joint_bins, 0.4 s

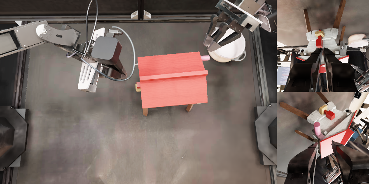R joints -62 11 6 43 95 119, 232 -185 205, -60 47 -65, -75 -6 66, 24. L joints 34 1 21 -47 47 77, 160 45 185, -19 -70 -69, 97 -23 -3, 0. Camera 4 -1 705, 20 1 -98, -1 -100 -1

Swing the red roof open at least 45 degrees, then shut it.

144 96 139 127 103 132 110 101 103 135 182 133 54 0
